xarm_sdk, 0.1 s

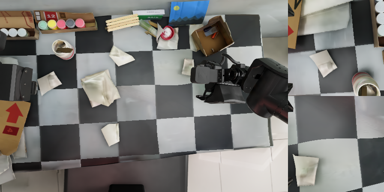R 344 -286 39, 4 36 -93, 99 -14 -1, 100. L 375 301 135, 0 0 -100, -18 -98 0, 105. Camera 301 -29 872, 1 -7 -100, -10 -99 7
right.set_servo_cartesian([344.0, -286.0, 39.3, -179.6, -21.0, 81.9])
right.set_gripper_position(814)
left.set_servo_cartesian([374.9, 301.3, 135.1, 180.0, 0.0, -10.6])
left.set_gripper_position(850)

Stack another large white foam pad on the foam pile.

right.set_servo_cartesian([341.4, -308.2, 38.5, -179.8, -20.3, 84.8])
right.set_gripper_position(807)
left.set_servo_cartesian([374.8, 301.1, 135.0, 180.0, 0.0, -10.6])
